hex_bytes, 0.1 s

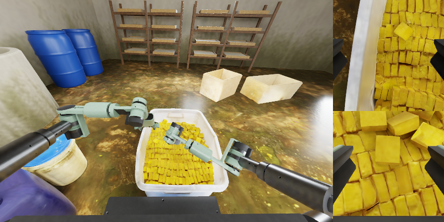R 92 723 571, 22 76 61, 95 -1 -32, 63. L -112 553 521, -3 91 42, 100 -1 9, 74. Base. Camera 1027, 1 61 79, 100 -2 0

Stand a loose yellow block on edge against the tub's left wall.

7DF7E08437F682282B277800800800800800800000800800800
